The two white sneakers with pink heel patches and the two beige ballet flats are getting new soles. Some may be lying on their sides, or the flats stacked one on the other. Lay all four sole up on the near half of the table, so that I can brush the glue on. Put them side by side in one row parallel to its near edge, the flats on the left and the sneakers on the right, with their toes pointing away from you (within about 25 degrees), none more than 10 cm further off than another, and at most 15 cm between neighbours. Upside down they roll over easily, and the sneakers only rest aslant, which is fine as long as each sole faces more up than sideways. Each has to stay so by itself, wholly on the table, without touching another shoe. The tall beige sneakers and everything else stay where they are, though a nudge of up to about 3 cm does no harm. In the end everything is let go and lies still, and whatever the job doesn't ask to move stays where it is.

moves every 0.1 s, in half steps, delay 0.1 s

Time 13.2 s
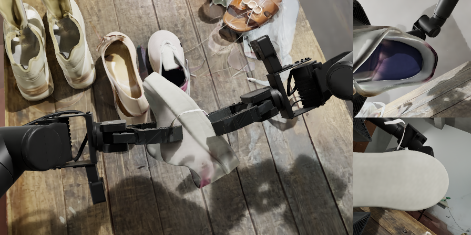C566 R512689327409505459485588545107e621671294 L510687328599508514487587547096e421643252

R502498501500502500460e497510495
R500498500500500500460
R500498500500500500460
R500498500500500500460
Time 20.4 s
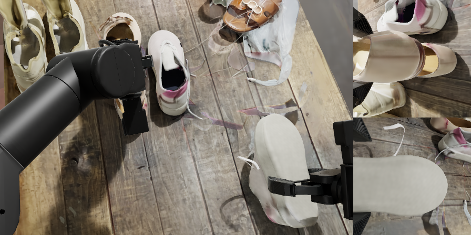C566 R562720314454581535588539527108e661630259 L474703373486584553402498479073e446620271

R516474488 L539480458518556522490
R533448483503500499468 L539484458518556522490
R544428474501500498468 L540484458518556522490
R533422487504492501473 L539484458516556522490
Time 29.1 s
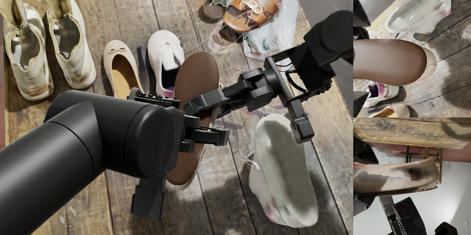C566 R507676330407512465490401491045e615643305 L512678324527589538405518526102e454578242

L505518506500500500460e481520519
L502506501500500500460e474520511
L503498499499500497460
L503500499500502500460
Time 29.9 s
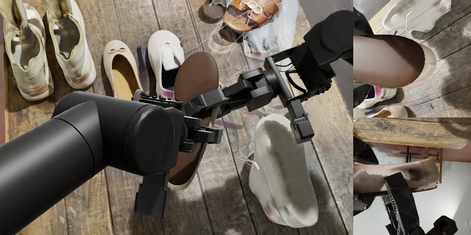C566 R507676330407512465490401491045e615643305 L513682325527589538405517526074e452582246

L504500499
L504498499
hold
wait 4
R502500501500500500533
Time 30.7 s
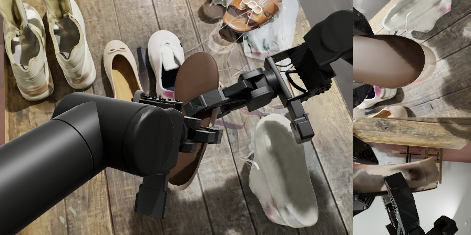C566 R507676330407512465490401491044e615643305 L513682325527589538405517526074e452582246

R502500501500500500533
R517500507501500498529
R530500512501500498513 L495502503
R557494524 L495502503e487510507
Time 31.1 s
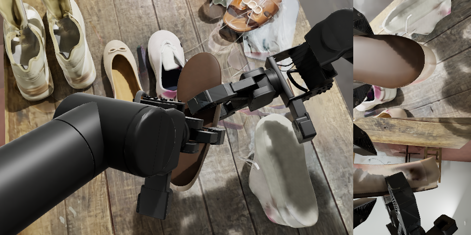C566 R509676330407512464490401491074e615643305 L514682325528588538405519527074e452582246

R578492533 L495502503e486512506
R571496541504506493500 L490508493497498501490
R556504541509510486500 L478514489497496503490
R531520541519514473500 L456534473494490505490
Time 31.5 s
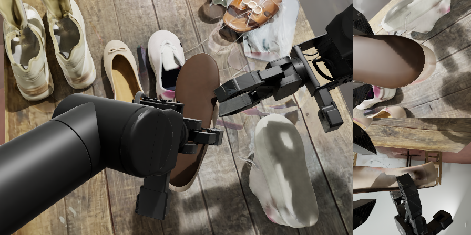C566 R521675336407515466488401490076e618640304 L512683324527589537405518526074e450583246

R511534545527520460500e535450484 L440548464494484506490
R489534541530522457500e535446482 L426562449489480507490
R483540534530522453500 L418568442487478507490e449524482
R478540531529522455528 L414572441487478508490e445528481
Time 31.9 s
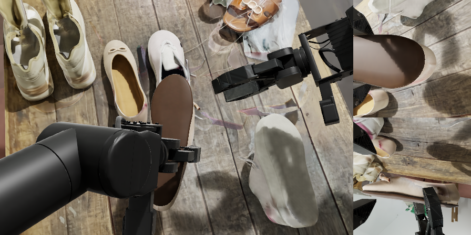C566 R521682345412545486459412476076e623632301 L500692317519592535402515514074e444584243

R474538530531522455528 L416572440487478508490
R473538527529522455521 L416574440487478508490
R471538526529520455508 L414574439489478509490
R469540526529520455500 L413574437489478509490
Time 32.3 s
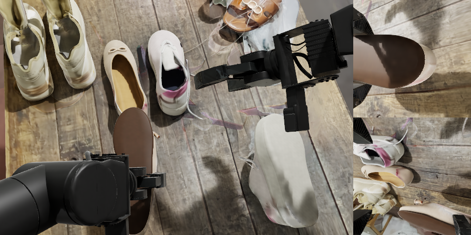C566 R516690353432572513428438470104e623625300 L483706306508595530400509497074e436589240

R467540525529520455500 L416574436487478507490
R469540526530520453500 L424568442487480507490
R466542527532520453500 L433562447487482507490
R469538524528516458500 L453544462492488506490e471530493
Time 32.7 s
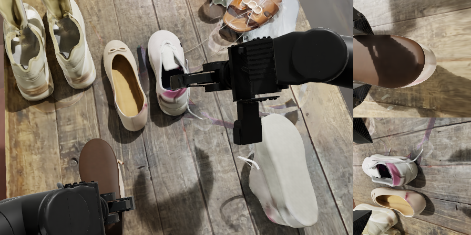C566 R510698360463584539408472474105e610620304 L467720295499597523402504482074e429594238

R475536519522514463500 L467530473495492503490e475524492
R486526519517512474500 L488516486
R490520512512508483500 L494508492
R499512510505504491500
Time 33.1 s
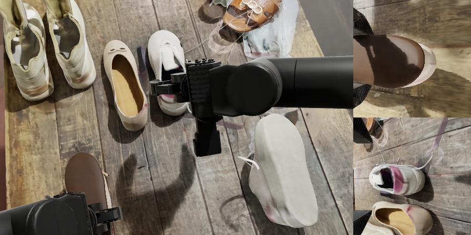C566 R505703363485584553402495480105e594619306 L461724291497598521403502477074e426597236

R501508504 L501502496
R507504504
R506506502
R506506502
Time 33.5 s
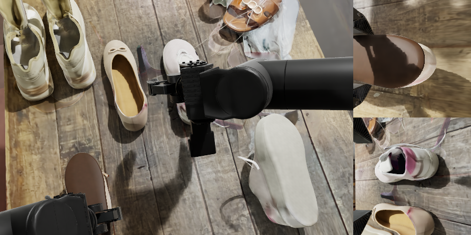C566 R505704364489583555402499482105e590619306 L461725290497598520403502477074e426597236

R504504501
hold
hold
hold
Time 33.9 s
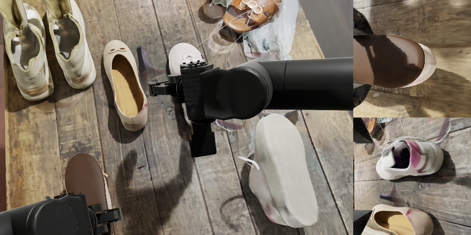C566 R505704364489583555402499482105e590619306 L461725290497598520403501477074e426597236

R512508502 L500514500
R522514503501498498500 L500526500
R544530508501494498500 L498538499
R556540509501490498500 L497542501
R551564525501494498500 L498538499
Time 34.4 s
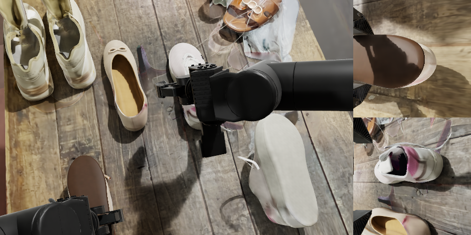C566 R510708366488582555402500478105e594621307 L461730290497598521403501478074e425600240

R534580538501496498500 L498530499
R515586545 L499520502
R498584546 L499516502
R490566537 L499508502
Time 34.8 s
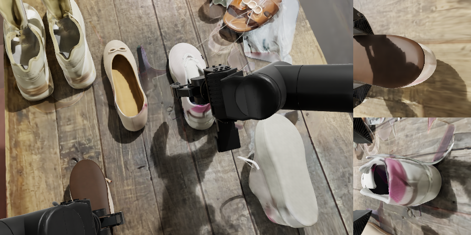C566 R516723374487582556403501476105e595627308 L461736290497598520403501477074e425604243

R495554530
R495534522 L499500504
R495526515 L499500504
R496512507500500500460 L499500504500498500521
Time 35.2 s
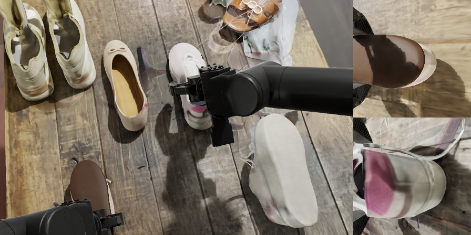C566 R514732379487582555403501476105e588634309 L461736290497598520403501477074e425604244

R497504501500500500460 L499500502500498500521
R498500499500498500460 L499500502500500500519
R498500499500498500460 L499500497500500500509
R498500499500500500460
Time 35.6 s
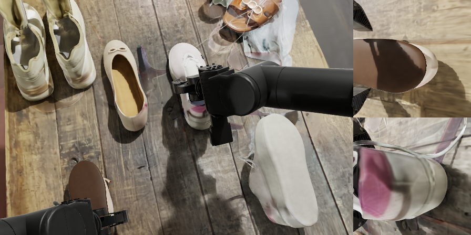C566 R514733380487582555403501476080e587635309 L461736291497598520403502477091e425604244

R498500499500500500460
R498500499500500500460
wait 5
R500484500 L501484498
R500468500 L502470494
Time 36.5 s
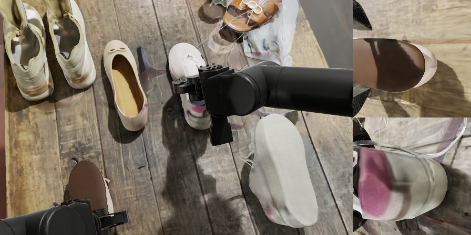C566 R514733380487582555403501475080e588634309 L461736290497598520403502477093e425604242

R497434501 L503438490
R496404507 L503416484
R487394496499504516490 L509400497505496491500
R483400482495506530490 L515396505507492479500
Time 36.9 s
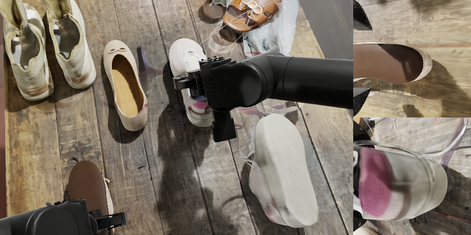C566 R515725378488583554403502475080e589629308 L461726288497598519403501477093e425598235

R480418464489508543490 L521404519511488466500
R475428454484510551490 L521410532516484457500e459530399
R475440446483512555490 L522422536517480453500e456550408
R475446446482512557490 L525426539516480449500
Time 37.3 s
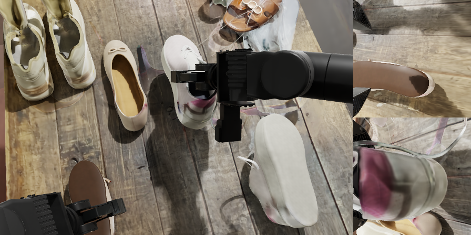C566 R510709370465581547406470483080e607626306 L467705290521594527410529469093e419598214

R476454442480512557490 L524430537516480449515
R476454442480512557490 L522430536516480450515
R476452442483512555490 L525430535514482450512
R478454443483512555490 L525430535514482450505
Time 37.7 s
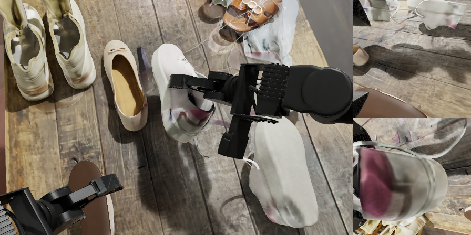C566 R506702359441570541422438495080e622632302 L472693296545580540428559463103e413608202

R479454441481512555490 L523432534514480450500
R479456441481512555490 L523434533514480450500
R478454443481512555490 L518440531514482456500
R481456441481510555490 L517448524513486460500
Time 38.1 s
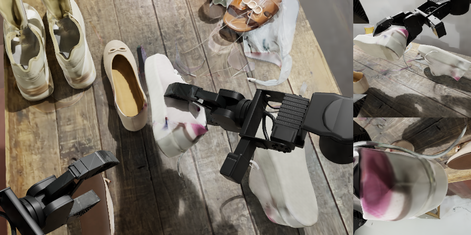C566 R500692345419544539457411513080e632641296 L479677304565551556464586463108e411616196

R481456441483510555490 L514464517507490471500
R481458441481512555490 L509478511504494482500
R481462446482510549490 L505488506502498492500
R482464450484508543490e489534501 L502496501
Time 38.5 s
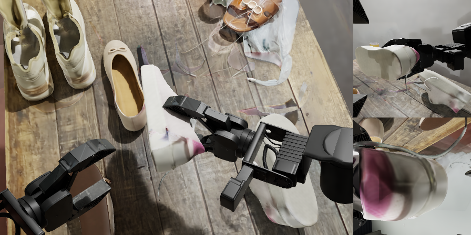C566 R496684334411516542495404527080e635650293 L481670308570536562483592466108e410619195

R484474464488504530490e489524503
R488482473494502519490
R495486490496502511490
R495488494
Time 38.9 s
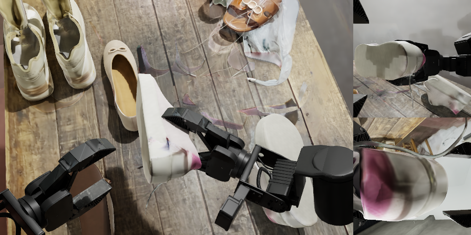C566 R494681328410503545514407534080e634655293 L481670308570535562483593466108e410619195

R498488499
R497486501
R497486501
R499486502
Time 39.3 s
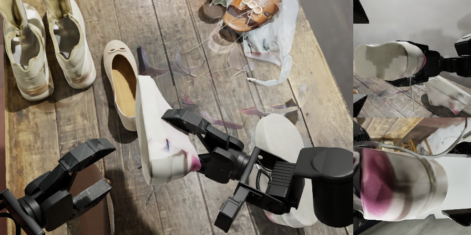C566 R494680327411502545515408535080e633656293 L481670308570535562483593466108e410619195

R500490500
R500494500
R499496502
hold
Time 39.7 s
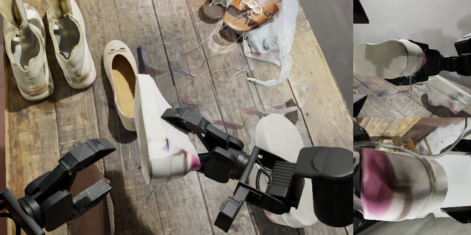C566 R494679327410501544516408535080e633656293 L481670308570535562483593466108e410619195

hold
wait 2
L509506511
L519512521497498501500
L540522540
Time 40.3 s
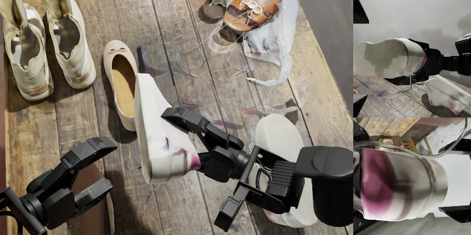C566 R494679327410501545516408534080e633656293 L482670309569536563483592466108e409625196

L550524547
L537508535
L538500539502498494500
L539512544
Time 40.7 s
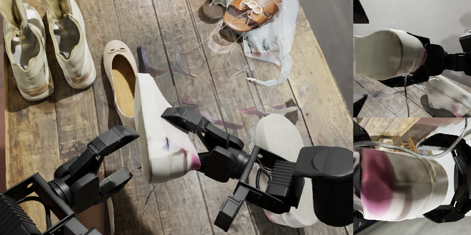C566 R494679327410501545516407534080e633656293 L490676316569538562482592464108e409658201

L539512535
L525508527
L510504514500500500460
L501502504500500500460
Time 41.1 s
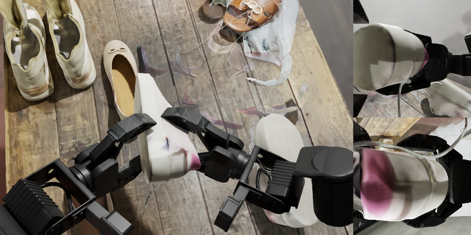C566 R494679327410501545516407534080e633656293 L497678322569537562482592464106e413670209

L495500503500500500460
L497500503500498500460
L497502503500498500460
L497502503500498500460
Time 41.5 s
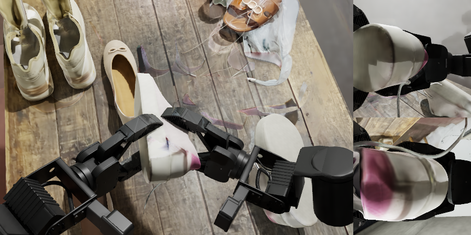C566 R494679327410501545516407534080e633656293 L497678322569537562482592465081e413671209

L497502501500500500460
hold
hold
hold
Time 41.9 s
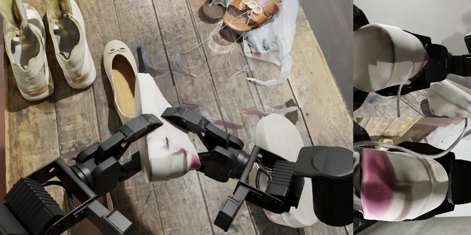C566 R494679327410501545516407534080e633656293 L497678322569537562483592465081e413671209

hold
R503500499500500500529
R503500499500500500529
R518500491500500500526
R533508487501500498513 L505496497
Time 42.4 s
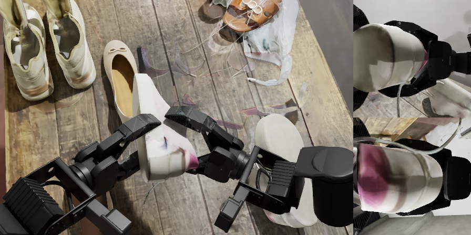C566 R494678327410500544517407534100e635655292 L496679323569538562482592464081e413671209

R565510472 L505494497
R590512461 L505494497
R618506472 L510502495498504506490
R632500487495502496500 L515512492498506514490
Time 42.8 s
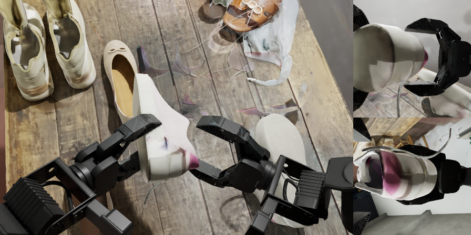C566 R507676321410498543517407533108e646651282 L496679322569539562481591464081e413671210

R641490513497504497500 L524526489493510527490
R641482526 L535536484490514539490
R641480538499506496500 L546540481489520547490
R642474543499506496500 L550544480488522551490
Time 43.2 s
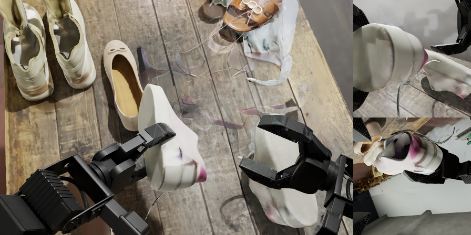C566 R534672321409500542516408534108e662642258 L501687319562558553458581460081e415673218

R628474540 L552544481488524553490
R618478539 L553546479488524553490
R586486527 L552546481487522555490
R560494521 L553548479487522555490
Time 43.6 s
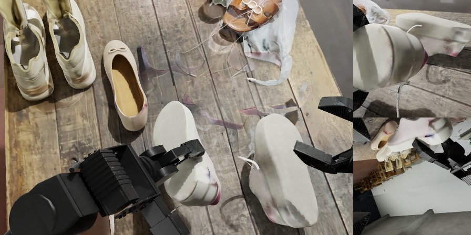C566 R555667326410500543516407534108e666637243 L509696314545581538428558462081e422675236

R528500511e502508488 L553550479487522555490
R512504508e500510494 L549554478485522554490
R503504503 L546548481486520550490e574452592
R504506501 L540544485487520546490e567432586
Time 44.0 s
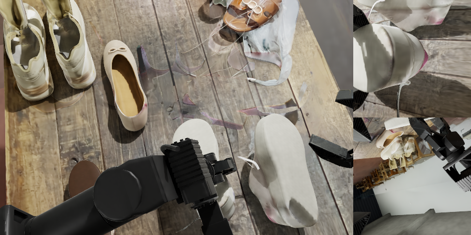C566 R562665329410500544516407533108e666637240 L521708309511597522406517472082e440674259

R504508501 L521530492493514536490
R504508501 L511520497497508524490
R502506501 L503510499498502512490e515470519
R502504501 Le503480509
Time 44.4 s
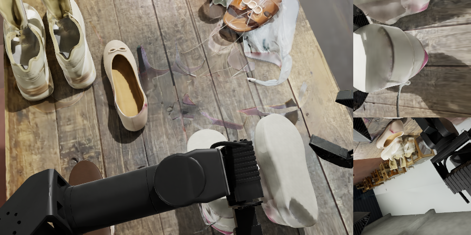C566 R562666329410501544516407534108e666637240 L526714306493598517402496480082e449665270

L494498505
L497500503
L497500501
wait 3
L500510500
L500522500
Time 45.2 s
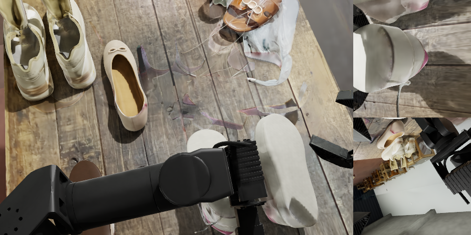C566 R562666329410501545516407534108e666637240 L525714306491598517402494480082e450663272

L501536498e493482502
L501542496e492476504
L494532498
L499526497
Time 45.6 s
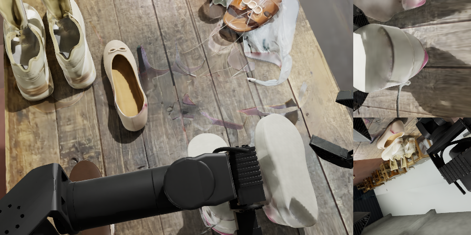C566 R562666329410501545516407534108e666637240 L526721306491598517402494480082e449660272

L500520500e498474506
L501518498e497464510
L495506503500500500523
L499502497500500500523
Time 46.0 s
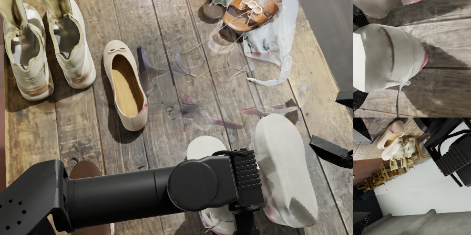C566 R562666329410501545516407534108e666637240 L526725306491598517402494480082e449657273

L501500498500500500520
L501500498500500500510
hold
hold
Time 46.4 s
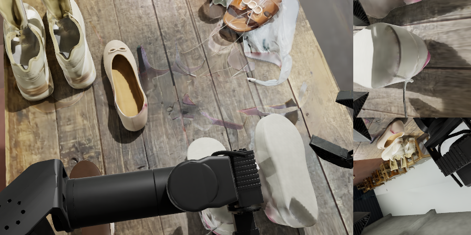C566 R562666329410501545516407534108e666637240 L526725306491598517402495480103e448656273

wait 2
L501486496
L504470493
L507436492e501446511
L510414488e500426513
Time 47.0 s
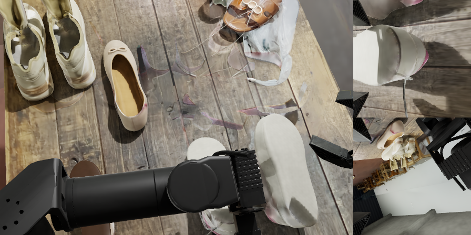C566 R562666329410501545516407534108e666637240 L526721305491598516402494479103e448654273

L493416508506500502500
L480432523508500501500
L450458551515498500500e464444482
L428476574520496502500e453444475
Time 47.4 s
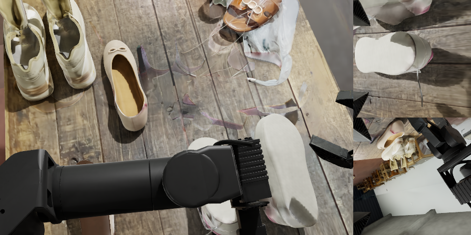C566 R562666329410501545516407534108e666637240 L524707307491598520402495479103e446643273

L407496588522494505500
L406508592522494505500
L404514591522494505505
L407514590520494502505
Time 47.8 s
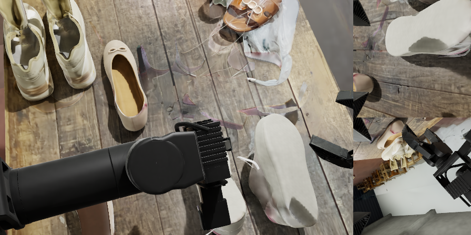C566 R562666329410501545516407534108e666637240 L507706325489593535403497476103e437637268

L405514589520494502500
L405514589520494504500
L414514580518494504500
L421514571516494503500e484520484
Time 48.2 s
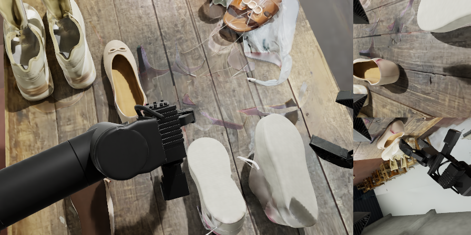C566 R562666329410501545516407534108e666637240 L489708343486586548404499473108e431638263

L444512550512496502500e488520490
L463510530506498500500
L485504514
L490504505
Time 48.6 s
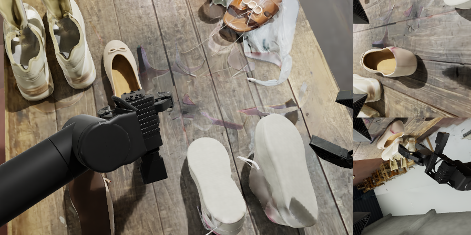C566 R562666329410501545516407534108e666637240 L480709353484582555404501471108e429640261

hold
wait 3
L498514508
L495526515
L489554528
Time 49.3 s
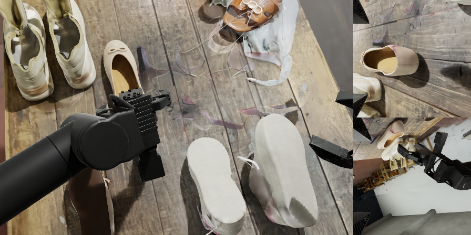C566 R562666329410501545516407534108e666637240 L479711354484582555404501471108e429641262

L485574541499498502500
L479588546
L480590550
L480574542
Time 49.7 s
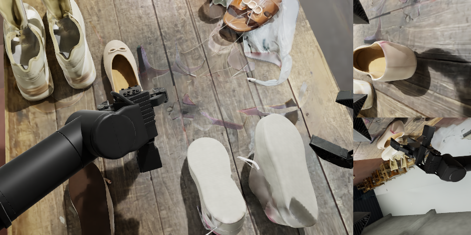C566 R562666329410501545516407534108e666637240 L476725363484582555404501471108e434646266

L485558533
L489538522
L491528514e515522507
L496514507500498500460
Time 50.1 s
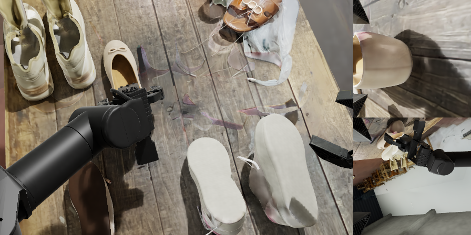C566 R562666329410501545516407534108e666637240 L474736369483582555404500471108e440651269

L501504503501498498460
L502498501501500498460
L502496501500500500460
L500498500500500500460
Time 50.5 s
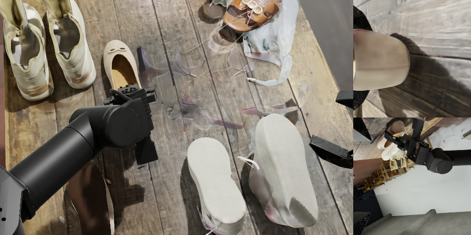C566 R562666329410501545516407534108e666637240 L473737370483582554405500470079e441652269

L500498500500500500460
L502498501500500500460
hold
R485504500502498501495 L500482500
R471506497503494499500 L500464500
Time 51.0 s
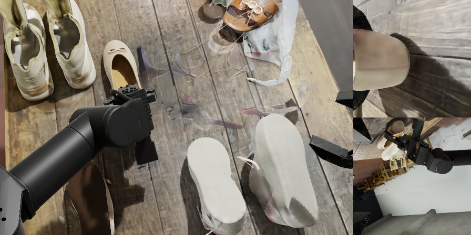C566 R562666329411501545516407534108e666638241 L473737369483582554405500470079e441652269

R439514493503488497500 L501430504
R416518492506486495500 L500406506
R391520487508480496500 L511396493505500485490
R379522485508478494500 L517398478505498470490
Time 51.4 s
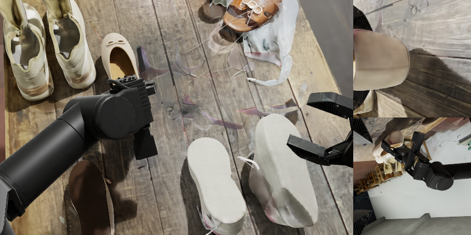C566 R550670329408502538511406532104e664640250 L474724368485583554405501470079e437647267

R375522486508478494500 L521416459505498458490
R376524486508478494500 L531426449507498450490
R388522488506480494500 L531440441506496447490e431524419
R402518490506482495500 L536450438507496445490e440532418
